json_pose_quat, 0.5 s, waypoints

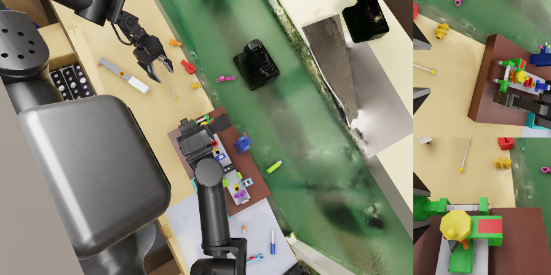R 221 137 97, 1 45 -89, -3 -89 -45, 30. L 239 334 151, 16 -60 -79, -97 -26 1, 47. Camera 192 -67 973, 8 16 -98, 88 -48 0
{"right": {"position": [0.221, 0.137, 0.097], "rotation": [0.232, -0.973, 0.014, -0.003], "gripper": 0.030}, "left": {"position": [0.239, 0.334, 0.151], "rotation": [0.200, 0.751, -0.574, 0.257], "gripper": 0.047}}

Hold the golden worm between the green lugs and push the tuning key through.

{"right": {"position": [0.204, 0.138, 0.097], "rotation": [0.230, -0.973, 0.012, -0.003], "gripper": 0.017}}
